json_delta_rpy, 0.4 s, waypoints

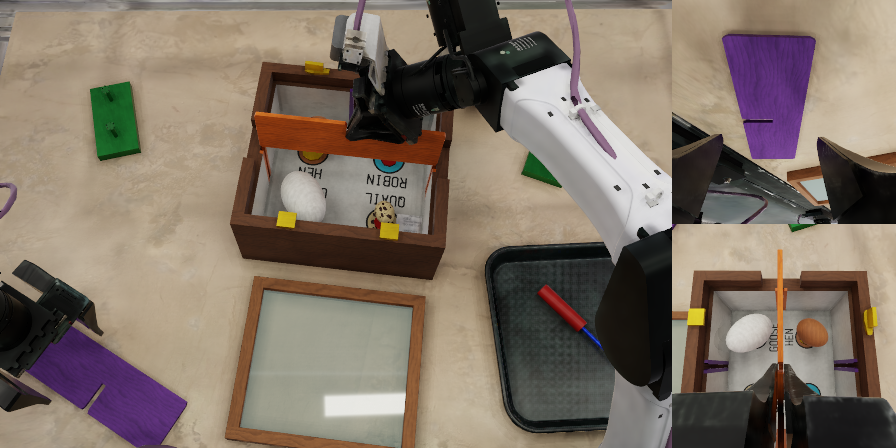R 420 -21 173, 11 82 -56, 99 -13 1, 5. L 168 329 64, 0 0 -100, 85 -53 0, 90. Camera 0 2 855, 40 0 -92, -1 -100 0

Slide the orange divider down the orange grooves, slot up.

{"right": {"position": {"x": 2.1, "y": 0.3, "z": -17.9}, "rotation": {"roll": -0.8, "pitch": 2.1, "yaw": 0.0}, "grip": 0.00}}
